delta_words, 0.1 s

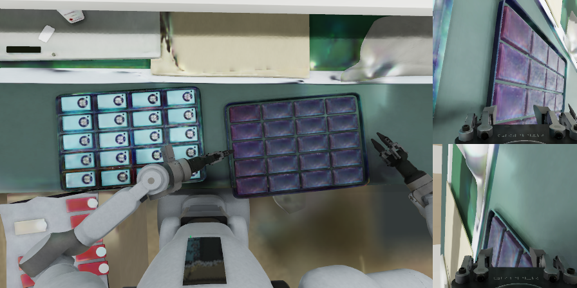R 664 896 48, -41 45 79, 21 89 -40, 50. L 89 891 -6, 82 50 29, 48 -86 16, 51. Camera 950, 5 100 3, 100 -5 0

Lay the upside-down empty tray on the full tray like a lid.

R left 2 down 8 tipaway 0 close 1 L down 10 tipaway 0 close 1
